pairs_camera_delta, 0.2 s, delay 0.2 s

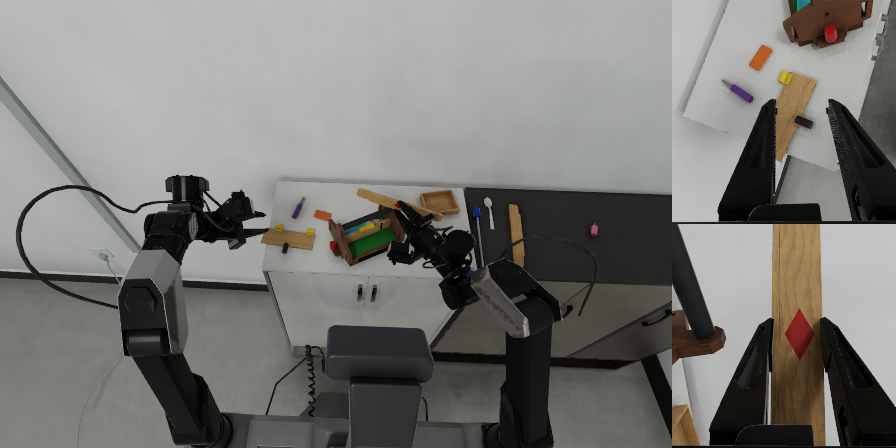R 156 -37 920, -56 -73 39, 14 -54 -83, 30. L -169 -3 863, 72 -4 70, 28 93 -24, 32. Camera 927, 0 -56 -83

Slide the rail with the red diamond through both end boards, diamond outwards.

R: position x=-54 y=+2 z=-8 rotation rx=+5.9 ry=+3.1 rz=-12.2 grip=-30 | L: position x=+0 y=+0 z=+0 grip=+1
